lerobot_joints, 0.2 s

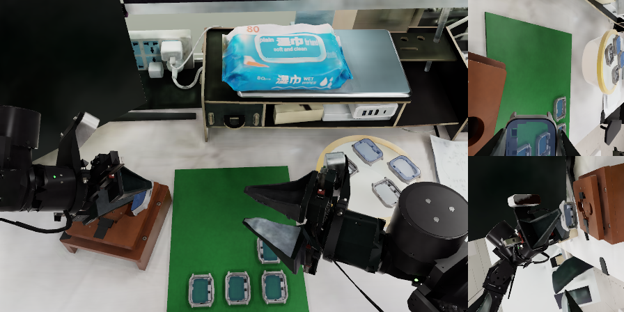R joints 30 86 32 48 -34 97, 302 -15 186, 43 90 -11, -23 -1 -97, 48. L joints -7 95 62 -24 41 -26, 376 142 117, 31 -71 -63, -3 -67 75, 36. Camera 72 19 604, 59 -3 -80, -5 -100 0
{"right_j1.pos": 29.7, "right_j2.pos": 86.2, "right_j3.pos": 31.6, "right_j4.pos": 48.2, "right_j5.pos": -34.1, "right_j6.pos": 97.5, "right_grip.pos": 55, "left_j1.pos": -7.5, "left_j2.pos": 94.5, "left_j3.pos": 62.2, "left_j4.pos": -23.5, "left_j5.pos": 41.1, "left_j6.pos": -26.2, "left_grip.pos": 41}

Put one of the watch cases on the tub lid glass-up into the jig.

{"right_j1.pos": 29.7, "right_j2.pos": 86.2, "right_j3.pos": 31.6, "right_j4.pos": 48.2, "right_j5.pos": -34.1, "right_j6.pos": 97.5, "right_grip.pos": 55, "left_j1.pos": -8.6, "left_j2.pos": 95.6, "left_j3.pos": 66.4, "left_j4.pos": -31.1, "left_j5.pos": 32.8, "left_j6.pos": -17.5, "left_grip.pos": 29}
